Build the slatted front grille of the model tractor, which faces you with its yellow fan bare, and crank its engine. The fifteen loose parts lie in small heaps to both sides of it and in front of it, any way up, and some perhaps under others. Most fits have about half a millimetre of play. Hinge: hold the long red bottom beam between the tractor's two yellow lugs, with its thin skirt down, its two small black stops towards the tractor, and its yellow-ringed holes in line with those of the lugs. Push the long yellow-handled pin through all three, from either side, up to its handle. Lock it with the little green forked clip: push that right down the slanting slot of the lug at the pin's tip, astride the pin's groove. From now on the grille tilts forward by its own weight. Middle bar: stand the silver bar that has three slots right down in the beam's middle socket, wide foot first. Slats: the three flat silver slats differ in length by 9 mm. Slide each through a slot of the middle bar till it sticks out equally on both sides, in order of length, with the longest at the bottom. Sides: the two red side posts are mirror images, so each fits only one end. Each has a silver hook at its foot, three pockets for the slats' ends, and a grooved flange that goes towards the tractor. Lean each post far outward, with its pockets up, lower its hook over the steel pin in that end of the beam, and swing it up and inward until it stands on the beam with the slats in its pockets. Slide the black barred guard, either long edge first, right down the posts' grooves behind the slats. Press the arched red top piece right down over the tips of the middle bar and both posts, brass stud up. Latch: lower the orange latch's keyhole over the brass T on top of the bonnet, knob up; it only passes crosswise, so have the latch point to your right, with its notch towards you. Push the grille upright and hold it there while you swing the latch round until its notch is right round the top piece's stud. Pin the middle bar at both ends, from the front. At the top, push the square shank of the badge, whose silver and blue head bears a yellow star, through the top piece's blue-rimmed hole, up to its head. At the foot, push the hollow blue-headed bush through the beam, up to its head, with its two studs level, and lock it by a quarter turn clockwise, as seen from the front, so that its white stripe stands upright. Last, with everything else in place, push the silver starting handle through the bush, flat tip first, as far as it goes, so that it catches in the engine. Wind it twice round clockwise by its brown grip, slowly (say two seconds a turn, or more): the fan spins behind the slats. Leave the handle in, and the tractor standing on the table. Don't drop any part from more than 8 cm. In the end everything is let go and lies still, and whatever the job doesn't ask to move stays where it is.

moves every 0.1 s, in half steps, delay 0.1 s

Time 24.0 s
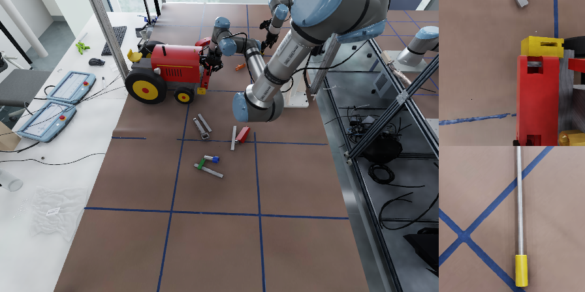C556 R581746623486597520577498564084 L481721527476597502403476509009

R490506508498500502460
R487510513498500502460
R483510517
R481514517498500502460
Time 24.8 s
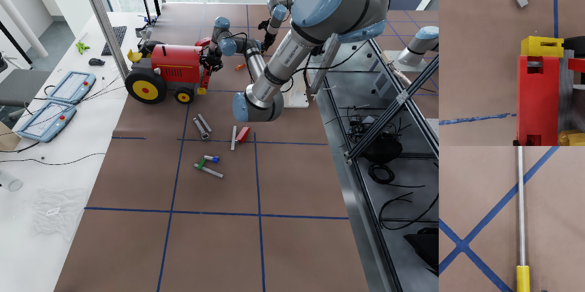C556 R578748625485597519577500564030 L481721527476597502403476509009

R492526508
R494522506
R494520504
R494514500
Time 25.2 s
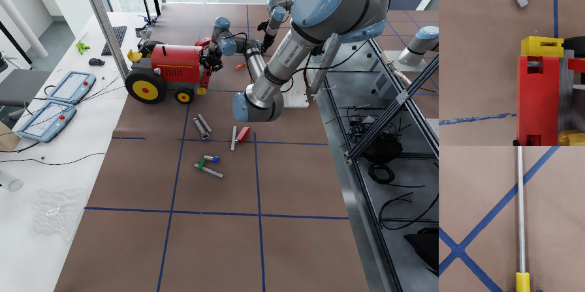C556 R577751627485597518577500564027 L481721527476597502403476509009

R496508498
R496504498
hold
hold
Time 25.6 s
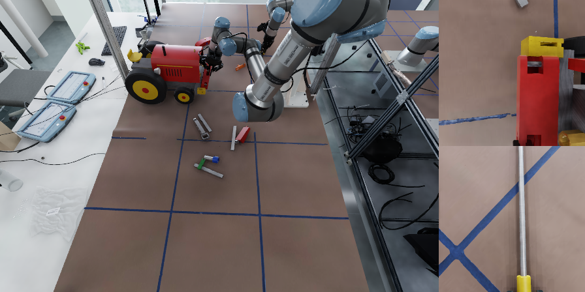C556 R577752627484597518577500564027 L481721527476597502403476509009

hold
R500500498500502500473
R500500498500502500473
R500500500500502500473
hold
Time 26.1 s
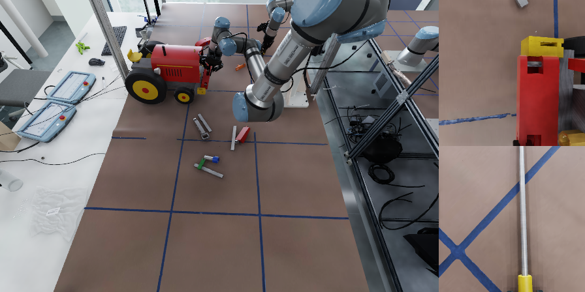C556 R577752626485597518577501563017 L481721527476597502403476509009

R500500502502500500484
R500500500502500500486
R500500500500500500486
R500500500500500500486
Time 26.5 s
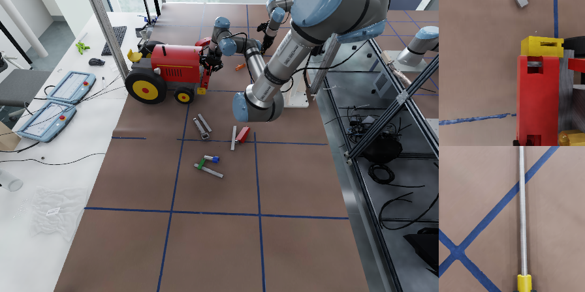C556 R577752626485597519578500563015 L481721527476597502403476509009

hold
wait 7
R500466500
R500434500
R474406501498478502490
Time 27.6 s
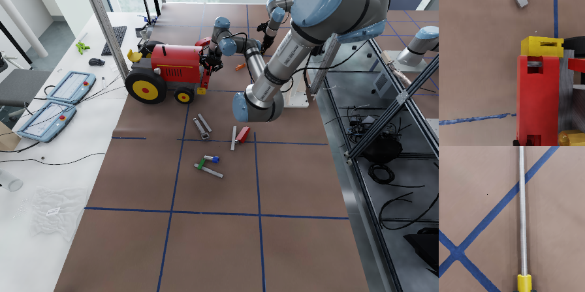C556 R577751627485597518578500563015 L481721527476597502403476509009

R446388501498458506490
R412408504498430510490
R384430504499408514490
R366454507503394518490
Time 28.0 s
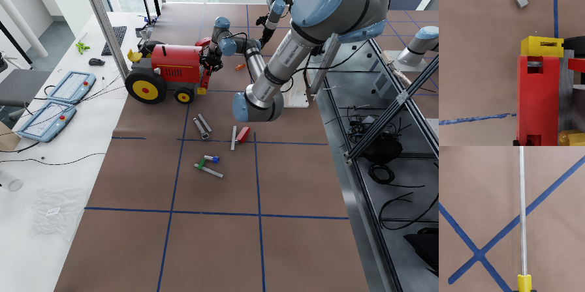C556 R570739627479597514563503577015 L481721527476597502403476509009

R354468507505388524490
R350478509511384527490
R348482511516384533490
R346482512524386537490
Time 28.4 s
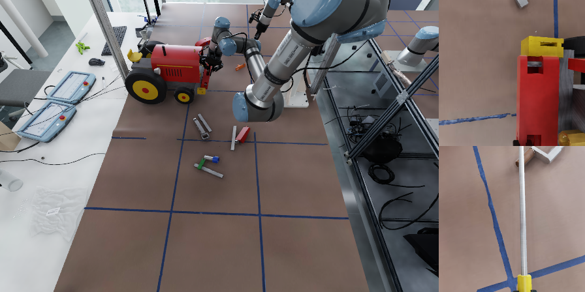C556 R552736628466594503521505598015 L481721527476597502403476509009

R346484512528388543490
R346484512534392546490
R348484509538394548490
R348482509545398552490
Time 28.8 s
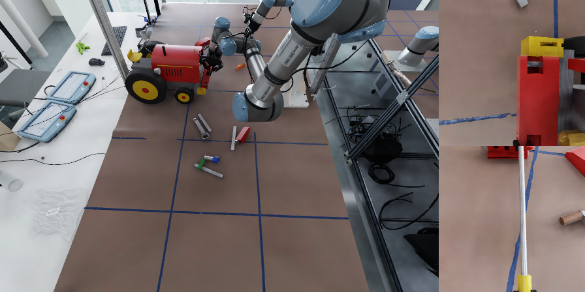C556 R534734629451587494474492596015 L481721527476597502403476509009

R348482509551402554490
R348482509557406557490
R348482509561412559490
R350482509567416561490
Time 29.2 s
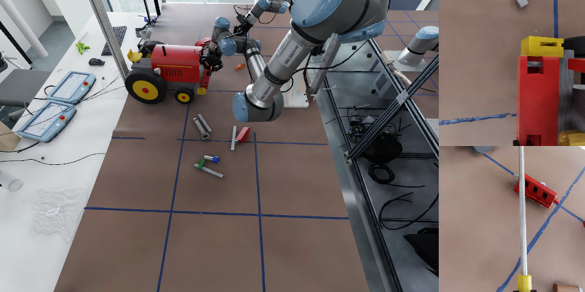C556 R516732630436576487443464574015 L481721527476597502403476509009

R350482509571422563490
R350482509575428562490
R352482509579432564490
R372484508571444557490
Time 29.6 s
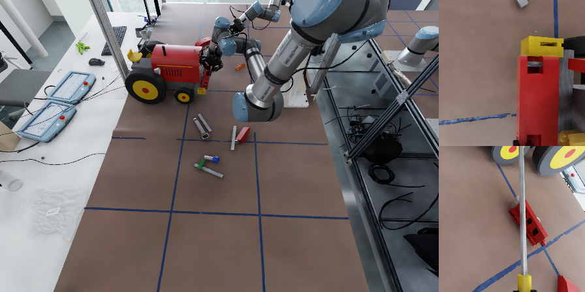C556 R498731632423561484438431538015 L481721527476597502403476509009

R390486505562454549490
R424490494544470534490
R451492480527482521490
R471494475515490511490
